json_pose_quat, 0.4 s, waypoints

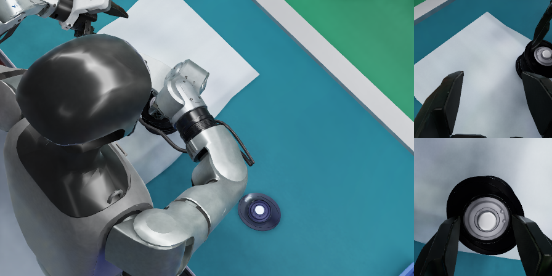R 203 121 80, -13 34 -93, 94 33 -1, 44. L 216 248 159, 59 -54 -61, -67 -74 0, 54. Camera -51 -319 1230, 22 27 -94, 78 -63 0
{"right": {"position": [0.203, 0.121, 0.080], "rotation": [0.153, -0.569, -0.801, -0.103], "gripper": 0.044}, "left": {"position": [0.216, 0.248, 0.159], "rotation": [0.161, 0.837, -0.324, 0.412], "gripper": 0.054}}

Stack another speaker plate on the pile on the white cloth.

{"right": {"position": [0.203, 0.121, 0.078], "rotation": [0.153, -0.568, -0.802, -0.100], "gripper": 0.057}, "left": {"gripper": 0.055}}
